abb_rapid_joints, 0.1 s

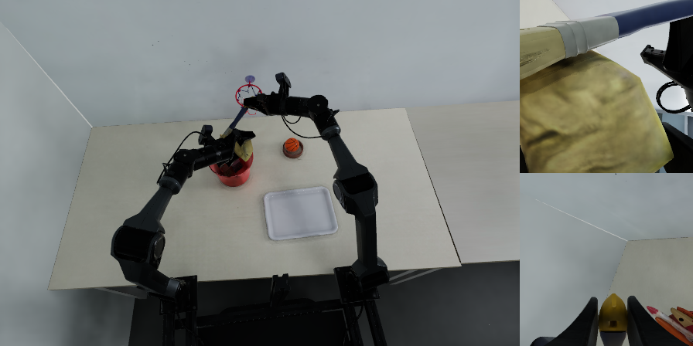R joints 10 129 -125 74 53 -17, 526 27 339, 36 90 -24, 35 -37 -86, 20. L joints -17 93 -69 -78 37 11, 410 49 279, 51 -75 -41, 11 -41 90, 85. Camera -118 12 1071, 47 -1 -88, -5 -100 -2
T_ROB_R: MoveAbsJ [9.9,129.0,-125.1,73.5,53.4,-17.3], vmax, fine, tool0;
T_ROB_R: g_MoveTo 20.0;
T_ROB_L: MoveAbsJ [-17.0,92.9,-69.4,-77.8,37.0,11.0], vmax, fine, tool0;
T_ROB_L: g_MoveTo 85.1;

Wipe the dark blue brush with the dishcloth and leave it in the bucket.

T_ROB_R: MoveAbsJ [9.5,129.2,-126.0,73.4,55.6,-16.8], vmax, fine, tool0;
T_ROB_R: g_MoveTo 17.9;
T_ROB_L: MoveAbsJ [-18.4,85.7,-66.1,-73.1,35.3,4.8], vmax, fine, tool0;
T_ROB_L: g_MoveTo 70.3;
